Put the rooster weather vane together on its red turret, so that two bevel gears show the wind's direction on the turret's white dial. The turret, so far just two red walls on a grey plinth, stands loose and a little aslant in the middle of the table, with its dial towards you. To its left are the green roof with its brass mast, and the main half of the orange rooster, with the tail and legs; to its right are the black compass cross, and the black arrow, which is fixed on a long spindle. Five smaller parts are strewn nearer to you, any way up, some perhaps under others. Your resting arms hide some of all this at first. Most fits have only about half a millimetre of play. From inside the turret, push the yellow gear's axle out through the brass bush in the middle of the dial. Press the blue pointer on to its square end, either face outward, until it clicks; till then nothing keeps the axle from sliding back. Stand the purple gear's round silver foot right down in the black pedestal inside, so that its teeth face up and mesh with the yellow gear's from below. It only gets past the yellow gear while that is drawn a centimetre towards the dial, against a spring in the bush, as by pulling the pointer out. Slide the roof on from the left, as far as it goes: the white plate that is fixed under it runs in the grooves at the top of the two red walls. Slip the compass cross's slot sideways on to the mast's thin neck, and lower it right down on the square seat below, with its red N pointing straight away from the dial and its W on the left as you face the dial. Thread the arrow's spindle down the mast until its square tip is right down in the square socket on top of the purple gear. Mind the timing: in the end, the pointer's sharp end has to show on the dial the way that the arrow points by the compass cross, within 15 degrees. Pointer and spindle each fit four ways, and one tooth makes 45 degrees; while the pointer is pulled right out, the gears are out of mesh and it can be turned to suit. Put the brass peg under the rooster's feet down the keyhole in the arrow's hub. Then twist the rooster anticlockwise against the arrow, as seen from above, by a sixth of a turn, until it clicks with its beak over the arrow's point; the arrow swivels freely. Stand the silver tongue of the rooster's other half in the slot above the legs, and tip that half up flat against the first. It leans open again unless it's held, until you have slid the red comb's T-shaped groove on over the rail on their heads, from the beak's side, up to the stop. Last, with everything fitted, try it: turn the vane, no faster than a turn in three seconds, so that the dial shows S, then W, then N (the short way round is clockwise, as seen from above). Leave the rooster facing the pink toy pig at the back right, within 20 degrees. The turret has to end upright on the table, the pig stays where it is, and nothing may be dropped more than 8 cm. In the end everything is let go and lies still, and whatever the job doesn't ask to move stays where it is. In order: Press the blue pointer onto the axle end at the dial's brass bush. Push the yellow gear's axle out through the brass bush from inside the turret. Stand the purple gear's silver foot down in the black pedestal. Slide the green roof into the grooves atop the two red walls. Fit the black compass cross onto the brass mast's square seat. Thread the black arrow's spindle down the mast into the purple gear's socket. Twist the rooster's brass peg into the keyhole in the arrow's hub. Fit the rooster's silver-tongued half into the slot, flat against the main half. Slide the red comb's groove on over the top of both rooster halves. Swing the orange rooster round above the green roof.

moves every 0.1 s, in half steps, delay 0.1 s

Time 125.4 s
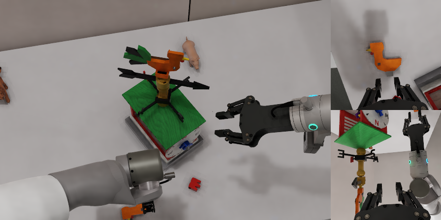C567 R522696319422562510491505401027e625625260 L484752299501600502483498599026e428640261

R456606425499486457500e455504551 L401500430
R449612430497486457500 L410498435
R444614437498484455500 L437498452
R443616443498486455500 L460498471
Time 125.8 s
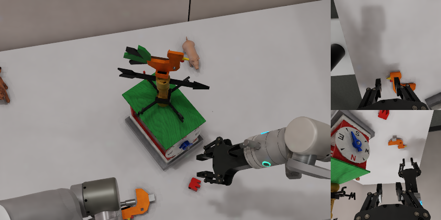C567 R512722305450586504503506400027e607626273 L466753286500600501483499599026e415635253

R436614462498486455500 L484498487
R429614475498486455500 L495498495e486510489
R425600499499488459500 Le489514492
R427586510500490465500
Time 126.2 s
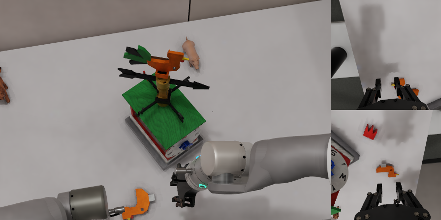C567 R499743302478598499513502401027e579631284 L464753285500600502483498599026e412635251

R447558515500494478500e391548505
R466540508500496486500e437540499
R485520505
R492506497
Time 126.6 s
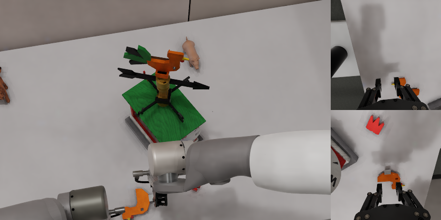C567 R493750303487599499515501401027e564637286 L464752284500600501483499599026e411636250

hold
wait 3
R500512500
R498522500
R498540502
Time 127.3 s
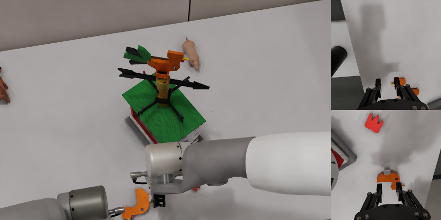C567 R493751303487599499515501401027e562639286 L464752285500600502483499599026e411636250

R498554502
R500550500498498498500
R498540498e495542495
R496530499e501540496
